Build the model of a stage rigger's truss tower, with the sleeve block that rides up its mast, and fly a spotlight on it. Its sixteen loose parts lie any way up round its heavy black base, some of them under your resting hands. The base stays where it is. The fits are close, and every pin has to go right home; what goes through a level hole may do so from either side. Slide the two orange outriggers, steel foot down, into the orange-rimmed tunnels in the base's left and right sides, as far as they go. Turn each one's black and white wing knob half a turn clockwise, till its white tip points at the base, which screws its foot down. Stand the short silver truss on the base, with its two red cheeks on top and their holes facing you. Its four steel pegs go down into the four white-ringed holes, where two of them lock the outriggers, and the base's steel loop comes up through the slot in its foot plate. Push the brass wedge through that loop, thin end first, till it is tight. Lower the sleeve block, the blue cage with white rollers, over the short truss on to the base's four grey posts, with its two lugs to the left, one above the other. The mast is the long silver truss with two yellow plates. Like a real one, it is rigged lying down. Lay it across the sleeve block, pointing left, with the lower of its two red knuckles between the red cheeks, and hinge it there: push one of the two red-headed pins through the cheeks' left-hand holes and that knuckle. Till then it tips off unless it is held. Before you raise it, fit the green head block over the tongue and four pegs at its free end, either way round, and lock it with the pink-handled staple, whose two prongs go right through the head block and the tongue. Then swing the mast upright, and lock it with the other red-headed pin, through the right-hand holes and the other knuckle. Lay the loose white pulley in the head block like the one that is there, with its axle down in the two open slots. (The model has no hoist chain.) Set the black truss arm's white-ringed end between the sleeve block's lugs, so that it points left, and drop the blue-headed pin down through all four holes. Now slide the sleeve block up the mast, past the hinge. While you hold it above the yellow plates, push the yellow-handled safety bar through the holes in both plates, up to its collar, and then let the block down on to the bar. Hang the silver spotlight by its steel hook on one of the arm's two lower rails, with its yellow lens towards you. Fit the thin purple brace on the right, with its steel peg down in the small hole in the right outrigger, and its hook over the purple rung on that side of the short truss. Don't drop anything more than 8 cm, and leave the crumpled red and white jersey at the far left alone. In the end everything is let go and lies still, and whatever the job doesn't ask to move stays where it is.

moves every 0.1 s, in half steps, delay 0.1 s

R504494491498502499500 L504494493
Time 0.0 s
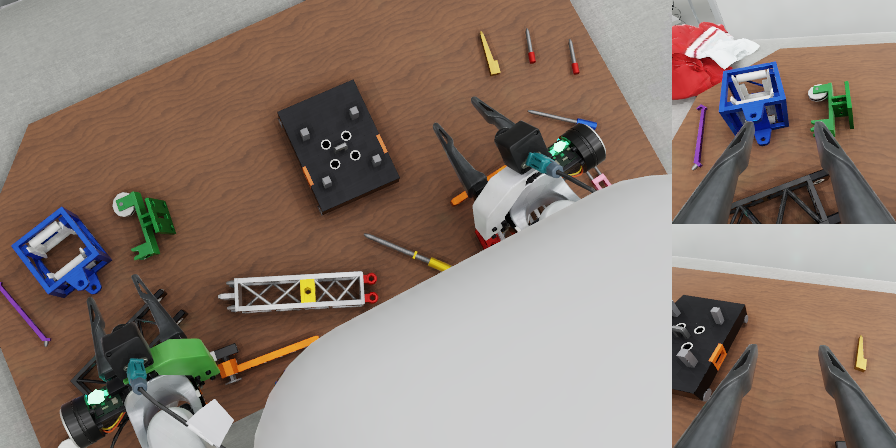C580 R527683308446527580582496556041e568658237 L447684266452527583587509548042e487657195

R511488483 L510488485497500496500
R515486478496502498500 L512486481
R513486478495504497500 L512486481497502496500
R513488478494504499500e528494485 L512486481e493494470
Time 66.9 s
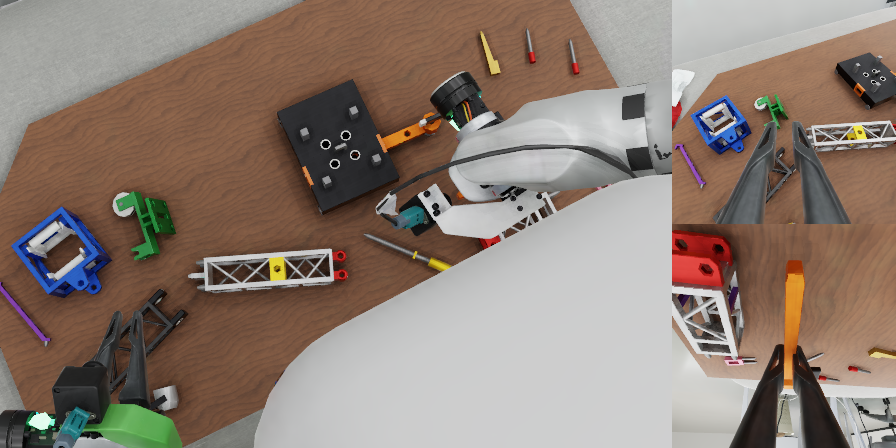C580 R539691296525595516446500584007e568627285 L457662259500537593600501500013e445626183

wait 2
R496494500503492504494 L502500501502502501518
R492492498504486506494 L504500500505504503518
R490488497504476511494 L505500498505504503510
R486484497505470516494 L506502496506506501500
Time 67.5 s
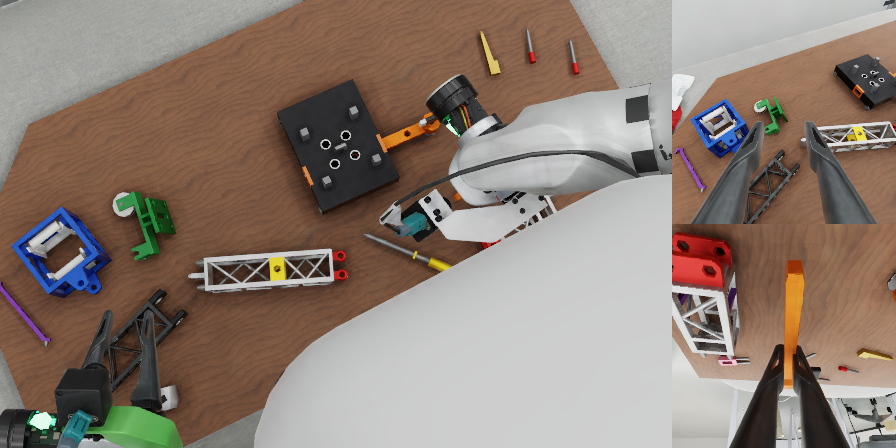C580 R537690295520596520440496580007e569626285 L457661259501535594600502498029e445626183

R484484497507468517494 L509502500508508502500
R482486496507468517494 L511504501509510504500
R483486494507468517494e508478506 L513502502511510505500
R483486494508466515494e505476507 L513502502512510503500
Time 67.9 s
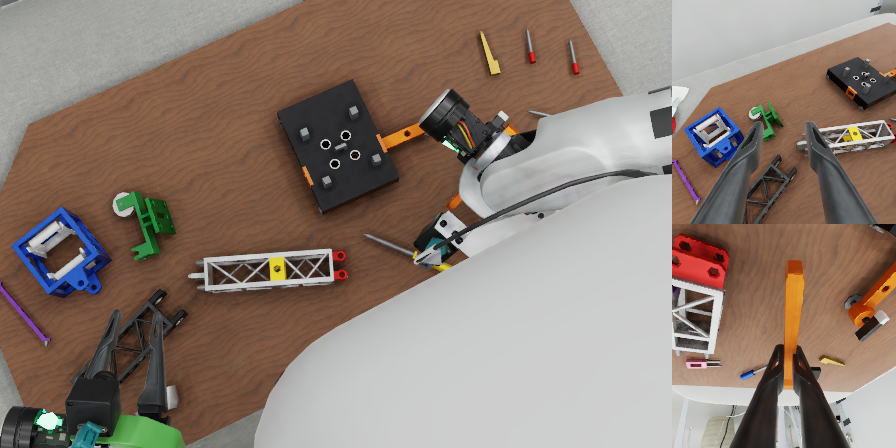C580 R533687295501596528424483562007e572624286 L459662259506529595600505493030e446627183

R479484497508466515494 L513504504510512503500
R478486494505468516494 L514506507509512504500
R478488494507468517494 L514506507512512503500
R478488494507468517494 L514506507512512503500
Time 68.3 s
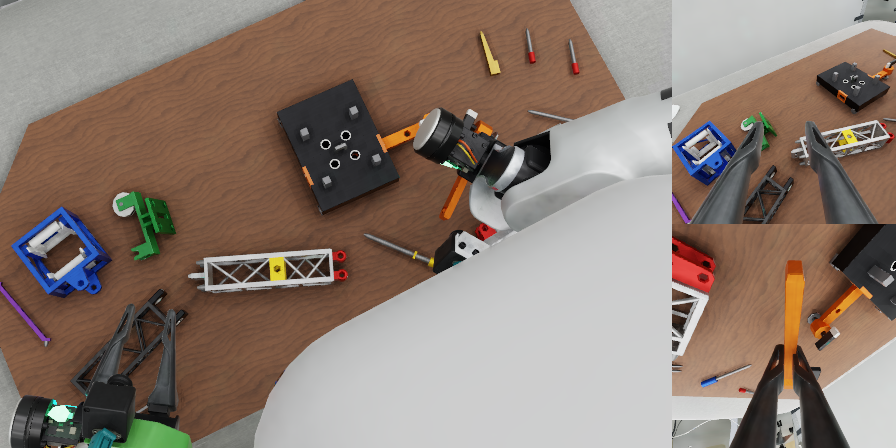C580 R529684293482593531414470540007e574621287 L462663260513522597598508485030e447630184

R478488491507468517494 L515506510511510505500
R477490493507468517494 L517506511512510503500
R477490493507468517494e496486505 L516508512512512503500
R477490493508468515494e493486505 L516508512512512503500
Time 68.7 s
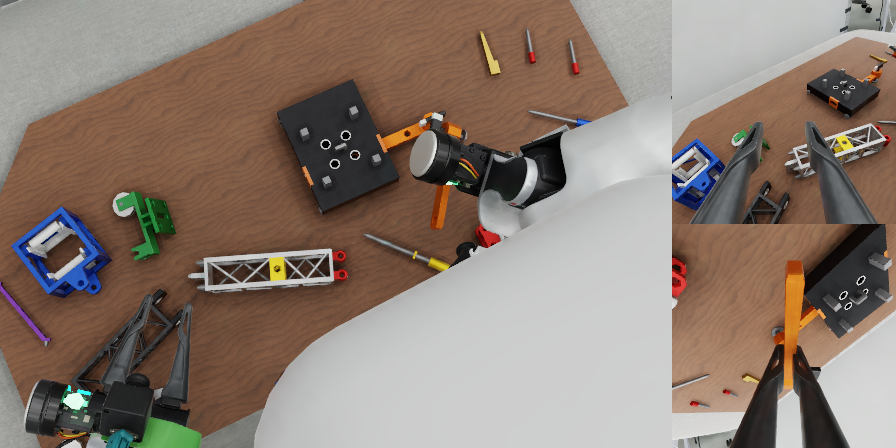C580 R524682292463588529411457516007e575619287 L465664262520515597597513478030e449634186

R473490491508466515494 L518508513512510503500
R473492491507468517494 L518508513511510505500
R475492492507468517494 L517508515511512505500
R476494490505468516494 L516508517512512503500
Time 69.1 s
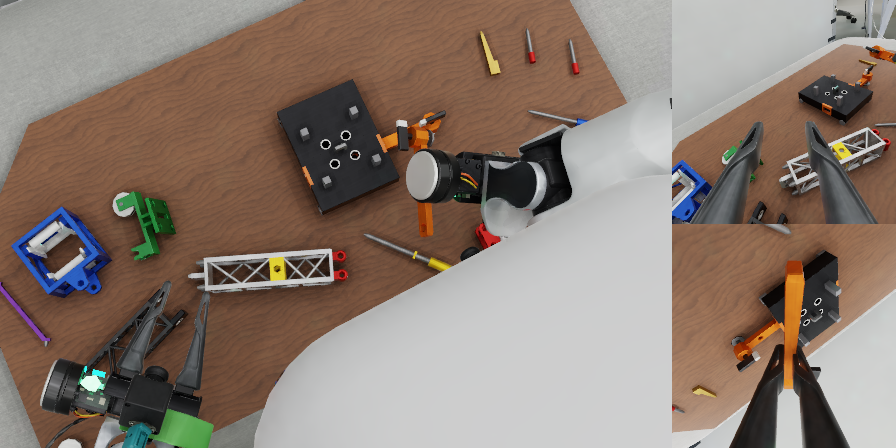C580 R518680290445581523416446492007e574618287 L468666264527508596594518472030e450638189

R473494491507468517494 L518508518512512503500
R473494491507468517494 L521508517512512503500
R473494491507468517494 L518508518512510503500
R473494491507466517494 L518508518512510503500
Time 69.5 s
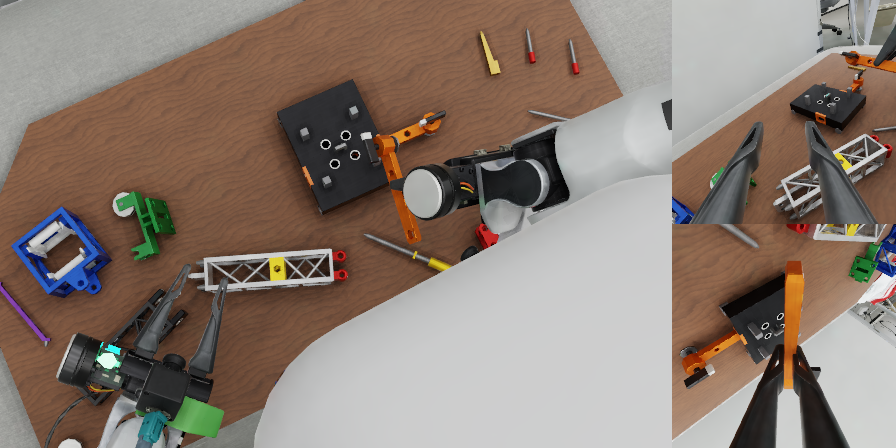C580 R512678288431572511429437470007e572618288 L472668268535501594591524466030e452642193

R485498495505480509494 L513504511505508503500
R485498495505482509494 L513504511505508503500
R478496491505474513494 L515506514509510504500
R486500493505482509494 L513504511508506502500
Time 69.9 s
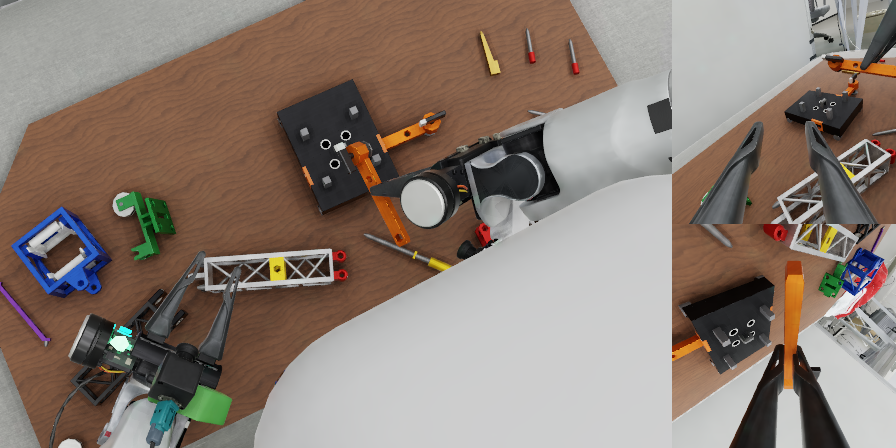C580 R508677287424565501442432455007e570618288 L475669270540496591588528462030e454644197

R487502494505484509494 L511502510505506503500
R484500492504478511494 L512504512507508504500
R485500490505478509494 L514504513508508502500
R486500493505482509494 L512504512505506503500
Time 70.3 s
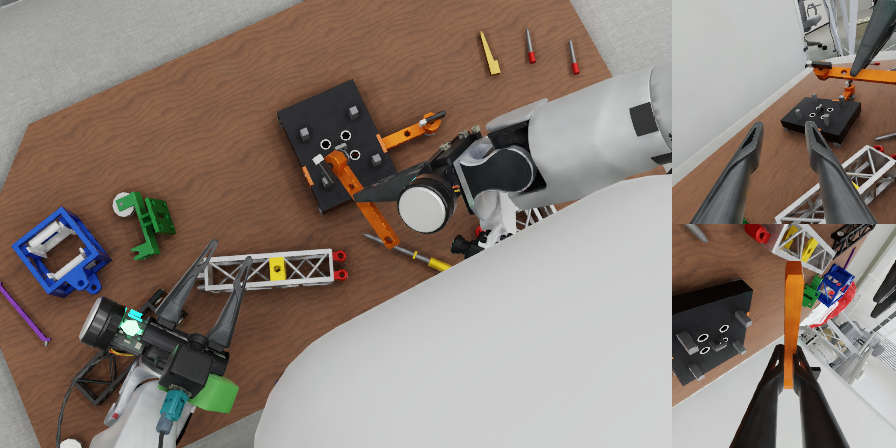C580 R504677285420559491455430444007e567619288 L477670273545492589586532459030e456646201

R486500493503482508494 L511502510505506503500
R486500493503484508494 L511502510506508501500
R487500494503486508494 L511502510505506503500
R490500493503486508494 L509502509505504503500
